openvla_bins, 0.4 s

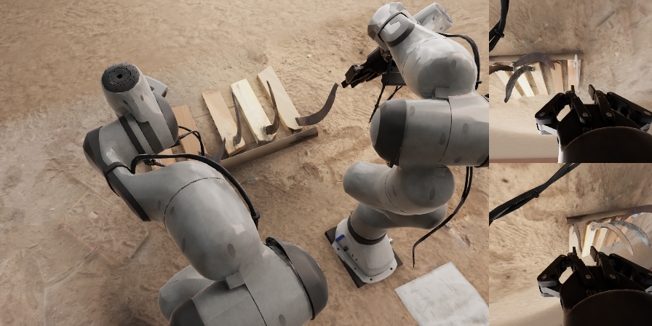R 354 -268 1131, -45 33 83, -86 11 -51, 38. L -264 -73 938, -11 25 96, -93 31 -19, 38. Camera 1132, 0 -52 -86

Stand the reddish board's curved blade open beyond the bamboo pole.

128 128 128 128 128 128 110 129 123 117 128 128 128 110
